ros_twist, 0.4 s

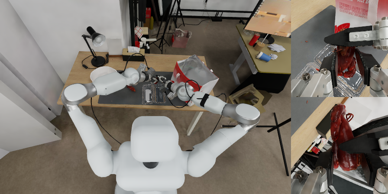R 647 -81 251, 80 51 -32, -4 57 82, 35. L 622 -70 250, 45 -60 -67, -74 -67 10, 24. Camera -148 37 1151, 56 -2 -83, 0 -100 2

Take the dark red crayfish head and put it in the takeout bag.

right_twist: {linear: {x: 0.001, y: 0.000, z: 0.000}, angular: {x: 0.00, y: 0.00, z: 0.00}}
right_gripper: {position: 0.000}
left_twist: {linear: {x: -0.002, y: 0.002, z: 0.005}, angular: {x: -0.01, y: 0.02, z: 0.00}}
left_gripper: {position: 0.050}
